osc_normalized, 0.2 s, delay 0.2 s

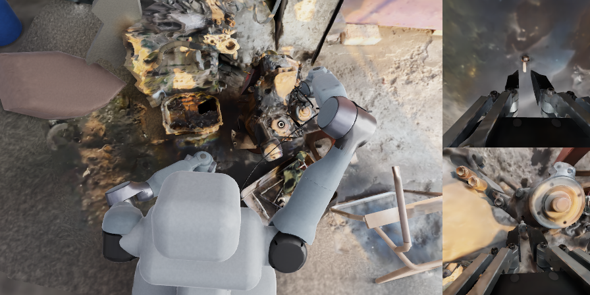R 630 -335 382, 24 7 -97, -82 -51 -24, 13. L 340 51 43, 0 0 -100, 91 -42 0, 18. Camera -49 -39 1575, 35 1 -94, 6 -100 1

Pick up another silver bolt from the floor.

[0.003, 0.003, -0.017, 0.000, 0.000, 0.000, 1.00, 0.004, 0.001, -0.019, 0.000, 0.000, 0.000, 0.65]
